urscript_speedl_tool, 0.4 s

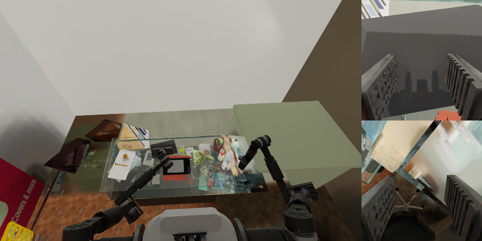R 424 1173 546, 0 100 0, 71 0 70, 42. L -162 1220 714, -7 78 62, 99 1 10, 40. Camera 1268, -1 77 64, 100 2 0

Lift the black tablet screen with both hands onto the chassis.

speedl(in_tool([0.000, 0.000, 0.000, 0.00, 0.00, 0.00]), a=5) # right
rq_move(125) # right
speedl(in_tool([0.021, -0.196, -0.012, 0.03, -0.51, -0.35]), a=5) # left
rq_move(128) # left
